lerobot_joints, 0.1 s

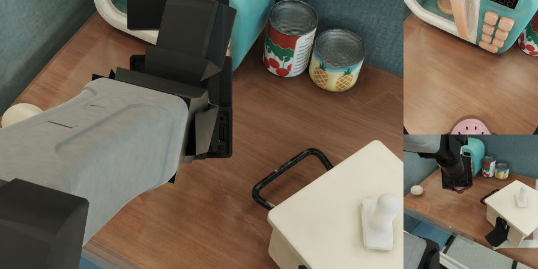R joints 11 76 35 -10 -11 -14, 288 78 58, 57 30 -77, 48 -88 0, 48. Camera -14 -110 609, 49 26 -83, 48 -88 0
{"j1.pos": 10.8, "j2.pos": 75.8, "j3.pos": 34.7, "j4.pos": -10.3, "j5.pos": -11.1, "j6.pos": -13.8, "grip.pos": 65}

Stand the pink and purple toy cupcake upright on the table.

{"j1.pos": 8.2, "j2.pos": 79.4, "j3.pos": 33.3, "j4.pos": -6.8, "j5.pos": -12.3, "j6.pos": -15.7, "grip.pos": 59}
